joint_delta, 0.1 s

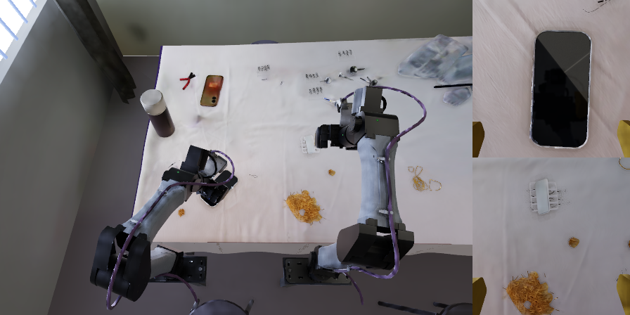R joints -9 87 93 -71 -3 -7, 342 -275 257, 42 -2 -91, -3 -100 0, 92. L joints -19 75 45 -35 7 17, 271 118 93, 36 -25 -90, -60 -80 -2, 92. Camera -82 14 950, 46 2 -89, 1 -100 -1

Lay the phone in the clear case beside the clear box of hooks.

R487442501445490479501 L495508482516515516501
